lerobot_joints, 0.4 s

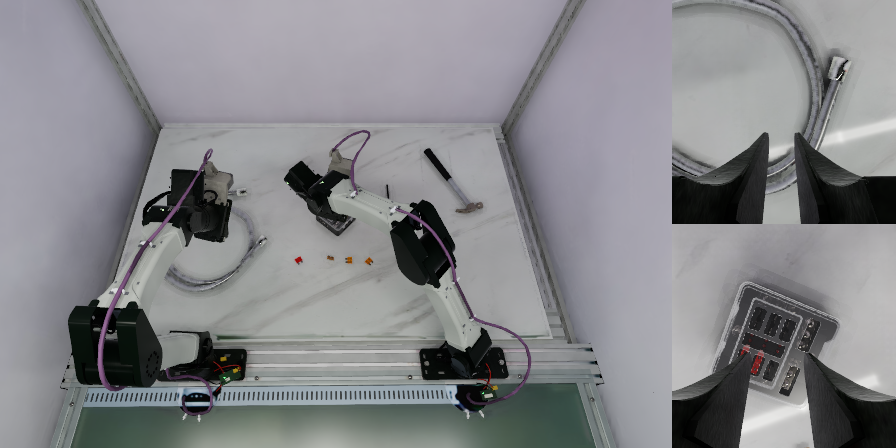R joints 46 130 108 -51 38 60, 397 -8 55, 60 -26 -76, -35 -94 4, 44. L joints -3 72 53 -38 7 10, 294 276 118, 54 -14 -83, -25 -97 0, 22. Camera -169 5 945, 50 -1 -86, -1 -100 1
{"right_j1.pos": 45.6, "right_j2.pos": 129.9, "right_j3.pos": 108.3, "right_j4.pos": -51.1, "right_j5.pos": 37.8, "right_j6.pos": 59.9, "right_grip.pos": 52, "left_j1.pos": -3.2, "left_j2.pos": 72.2, "left_j3.pos": 53.3, "left_j4.pos": -37.6, "left_j5.pos": 6.7, "left_j6.pos": 9.6, "left_grip.pos": 26}

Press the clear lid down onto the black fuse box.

{"right_j1.pos": 45.6, "right_j2.pos": 131.9, "right_j3.pos": 107.7, "right_j4.pos": -52.4, "right_j5.pos": 34.4, "right_j6.pos": 60.4, "right_grip.pos": 59, "left_j1.pos": -3.2, "left_j2.pos": 72.2, "left_j3.pos": 53.3, "left_j4.pos": -37.6, "left_j5.pos": 6.7, "left_j6.pos": 9.6, "left_grip.pos": 26}
